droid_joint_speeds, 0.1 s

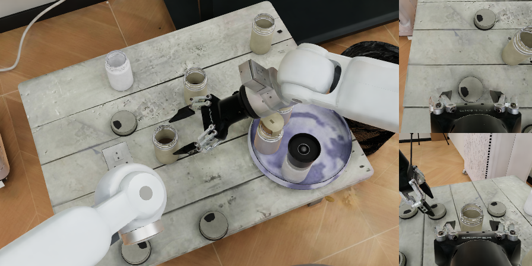R joints -12 52 -42 81 42 -20 -36, 549 29 388, 22 79 -58, 96 -27 1, 70. L joints -18 -43 79 -110 -138 13 -63, 466 151 348, 34 0 -94, -1 -100 -1, 77. Camera 123 156 1265, 42 -18 -89, -39 -92 0

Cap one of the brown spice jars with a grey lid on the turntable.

[-0.02, 0.05, -0.01, -0.05, -0.02, 0.03, 0.03, 0.30, 0.04, -0.03, 0.01, 0.07, 0.05, -0.01, 0.06, 0.23]
